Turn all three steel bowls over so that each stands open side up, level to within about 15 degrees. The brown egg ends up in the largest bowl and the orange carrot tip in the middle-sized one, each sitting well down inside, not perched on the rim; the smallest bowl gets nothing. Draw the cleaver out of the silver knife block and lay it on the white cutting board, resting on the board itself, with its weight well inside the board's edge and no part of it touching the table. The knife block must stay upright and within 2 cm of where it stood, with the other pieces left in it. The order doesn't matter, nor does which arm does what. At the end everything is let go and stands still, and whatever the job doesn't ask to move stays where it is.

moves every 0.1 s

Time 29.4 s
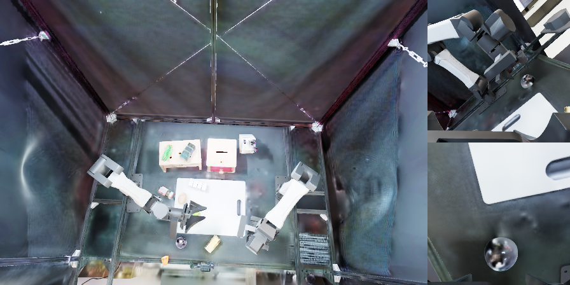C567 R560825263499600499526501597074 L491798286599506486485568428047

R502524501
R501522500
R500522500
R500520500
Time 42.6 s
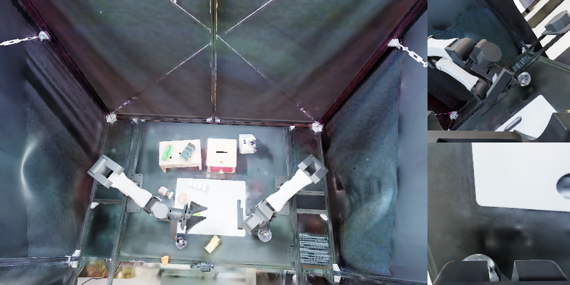C567 R561830272500597476506524597003 L492797286599505486486568428047

R499493499
R497494497
R498497498
hold
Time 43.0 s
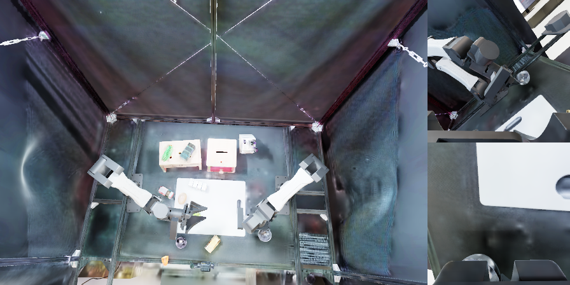C567 R560828271499597475506525597003 L492797286599505486486568428047

hold
hold
L495502500504502502500
L490503500508503504500
L482507500514506508500
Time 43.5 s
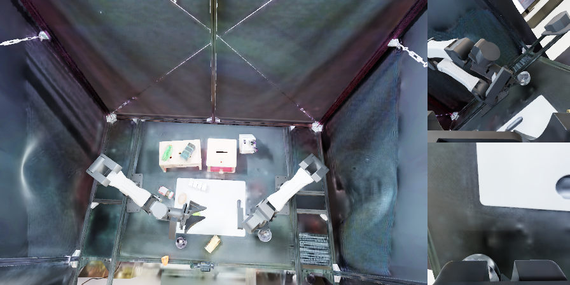C567 R560828271499597475506525597003 L491795286599505485486570430047

L477513499520508512500
L474521500524510515500
L472528500527511517500
R490496504500505500496 L472530500528512518506
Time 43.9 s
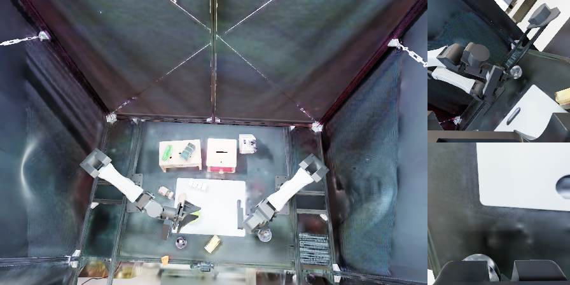C567 R560828271499597475506525597003 L483795286596516479475579444049

R480492508500510501496 L471530500528513518506
R468487512500514501496 L474527501526513516506
R461483514500516501496 L476524501524513514500
R462484515501516501496 L479522501521511513500
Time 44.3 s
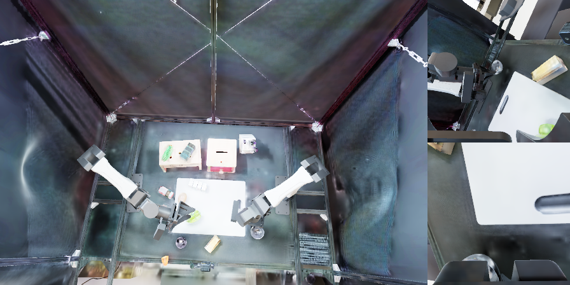C567 R550823274492596474520527594003 L476799286591532473460585465055

R464486516502514500496 L480521500519511512500
R466487517503513499496 L480519500518511511500
R463487518503513499496 L480517501518511511500
R474491514503509499496 L484514501514509509500
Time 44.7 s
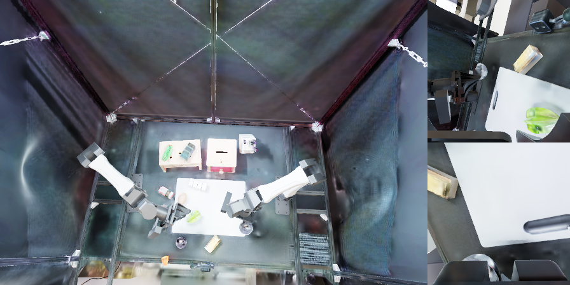C567 R538818278486596476534528590003 L471802286585543470451585482055

R474491513503507498496 L485513501514509509507
R473491514503507498496 L484514501514510509507
R464488515502508498496 L481514501515511509500
R472491513502507499496 L485512500512509508500
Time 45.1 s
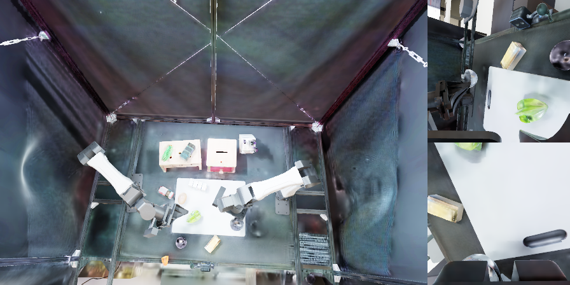C567 R527814282483596478542528586003 L466804286580551469445583495063

R473492511502505499496 L484512501513510508500
R472492511503504498496 L484512501513510508500
R464490511503505498496 L481512501514512509500
R471493510503504499496 L485511501512509507500
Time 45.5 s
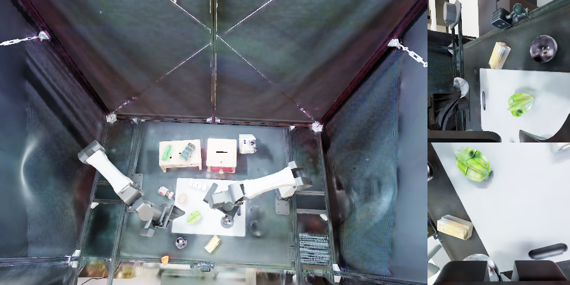C567 R516810283480596480547528584003 L462805286575558468441580508063

R473494508503502499496 L484511502512510508506
R472494505503501498496 L483512502513510508506
R463492504503501498496 L481512502514512509500
R471496505 L485510501511510507500
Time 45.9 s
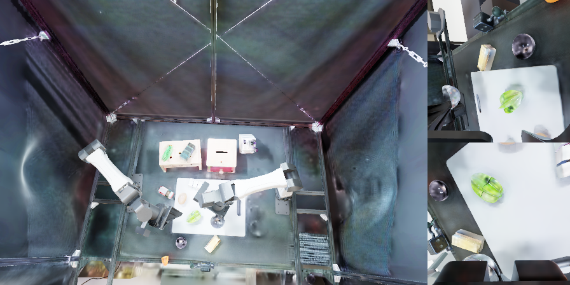C567 R505806283477595481548528583003 L458806287569565468438575521070

R474498500503498498496 L484511503512510507500
R475499494504496497496 L483511503512511508500
R466498488504495498496 L480511503514512508500
R476501492503495498496 L485509502511510507500
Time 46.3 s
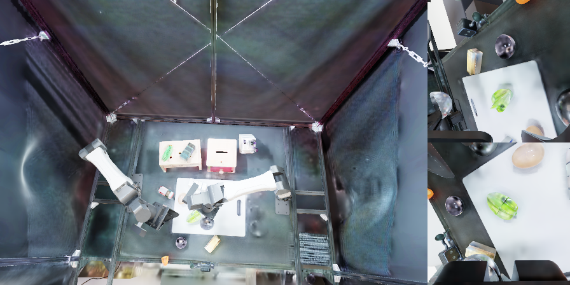C567 R494803280476595482546528584003 L454808287562572469437570534070

R483506485504493498496 L484510503511510507504
R486509480504492497496 L484511504512510507500
R478510471504490498496 L481511503513512508500
R484511479504492497496 L485509502510510507500
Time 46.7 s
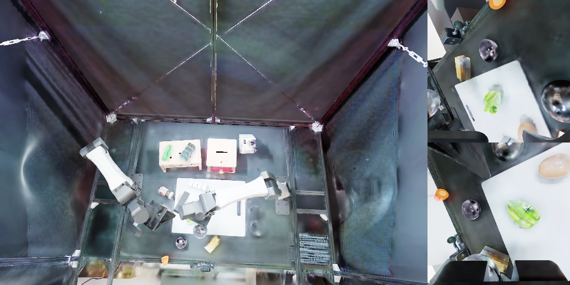C567 R487802272475595481540528588003 L450810288556577471437563546073

R488517480504492497496 L486509504511510507500
R491522480505492497496 L485509504512511507500
R486525473505490498496 L482510503513513508500
R490523478504491498496 L486509502510510507500
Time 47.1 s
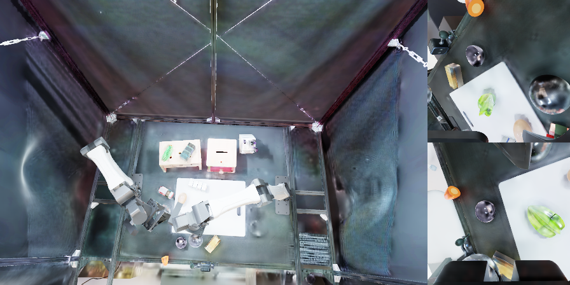C567 R482806263476595481533526591003 L446810288550582473439556557073

R493530481504492498496 L486511504511510508500
R495535485505493499496 L485512504512511508500
R490541483505493500496 L483512504514513509500
R490537486504494500496 L486510503511510507500
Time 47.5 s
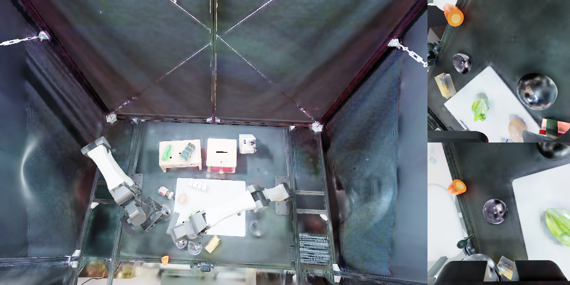C567 R481813257478596482527524593003 L443812289544587476443547567073

R491543489503495500496 L487511504512510508500
R491545493503495502496 L486512504512511508500
R491547495503496502496 L486512504513512509500
R493546496503496502496 L485513504514513510500
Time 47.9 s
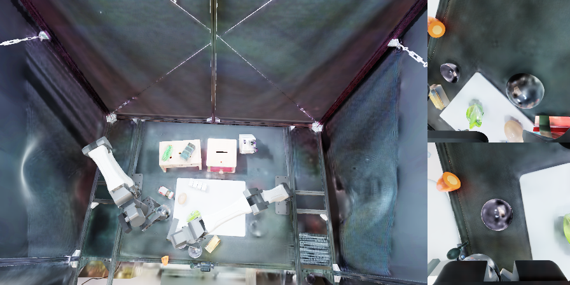C567 R480824254479596483524522594003 L440814290537591481447537576073

R492540496502497503496 L485514504515513510500
R493536498501497502496 L486513504514513510500
R494528500501498501496 L489511503511510508500
R494520501 L490511504511509509500
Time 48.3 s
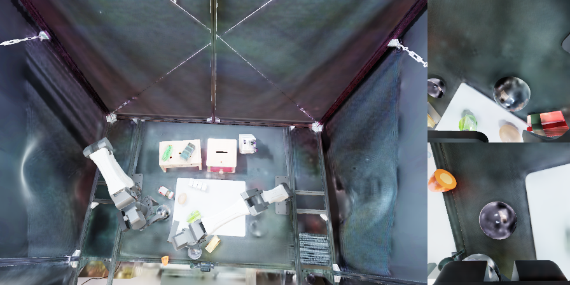C567 R479830253477596483523523595003 L437817291529595489453524585073

R496517501 L491512503512509509500
R499518503502498499496 L491513503512510510500
R501518504503498498496 L492511502509508508500
R502516504503498498496 L493510502508507508500
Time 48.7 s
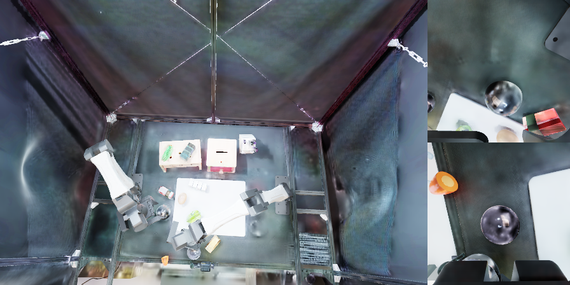C567 R478832253476596483522523595003 L435819292522597497458513590073

R501512504 L494510502509507509500
R501505502 L495512502510507510500
L495511502509506509500
L496508502506504507500
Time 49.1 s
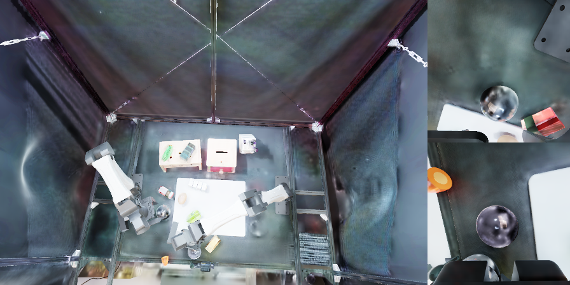C567 R478834253477596483521521595003 L434821292516599503464503593073

L497505502504502505500
L497504502502501504500
L498504502502500503500
L498504503502500503500
